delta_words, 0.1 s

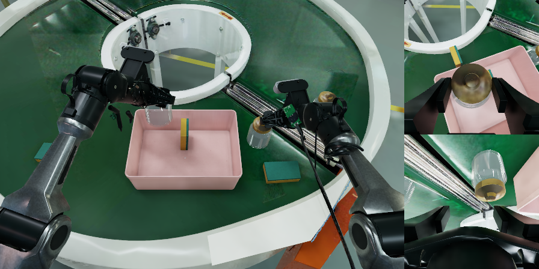R 234 625 516, -12 77 62, -98 1 -19, 69. L -108 525 498, 29 75 60, 93 -7 -36, 58. Camera 756, 2 81 58, 100 -2 0

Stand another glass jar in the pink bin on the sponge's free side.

R open 2 L left 1 up 30 away 5 tipaway 6 cw 1 tipleft 1 close 5
